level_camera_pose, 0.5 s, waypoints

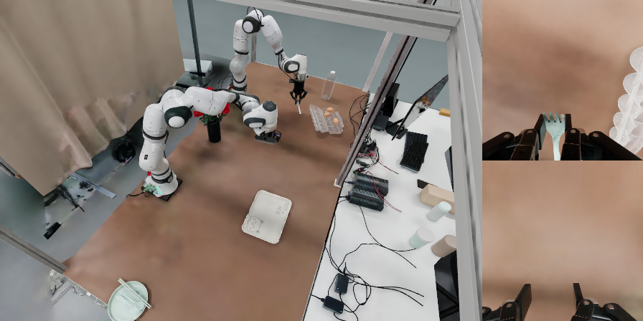R 169 1127 1113, 8 97 25, -95 0 30, 52. L 444 1234 1652, 3 94 -35, 100 -1 6, 25. Camera 1378, 0 76 65, 100 0 0
R542782528508597525405500530052 L611809663503594465600499506025

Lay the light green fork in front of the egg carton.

R542782528508597525405500530053 L616837671500594467600501503000
